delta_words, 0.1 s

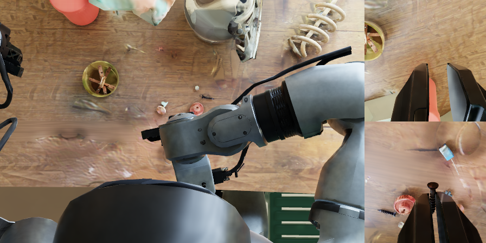R 0 646 5, 1 100 1, -98 1 -19, 3. L -249 563 115, 0 100 -1, -93 0 36, 14. Camera 705, -1 100 4, 100 1 0

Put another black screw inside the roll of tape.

R right 7 up 9 near 2 tipnear 1 cw 3 close 3 L right 0 tipaway 0 open 1
